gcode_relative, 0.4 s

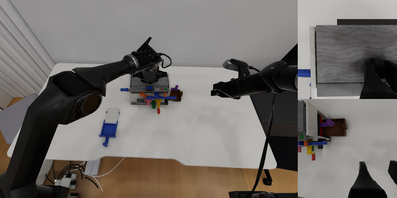R 369 -270 205, 38 26 -89, 3 -96 -27, 39. L 468 9 157, 35 2 -94, 3 -100 0, 21. Camera 22 -2 684, 54 2 -84, 3 -100 0

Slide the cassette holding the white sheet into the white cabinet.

T1 G91 G1 X0.0 Y0.0 Z0.0 A0.0 B0.0 C0.0 S38.0
T2 G91 G1 X-38.3 Y21.2 Z16.4 A-5.5 B3.9 C-1.3 S36.6
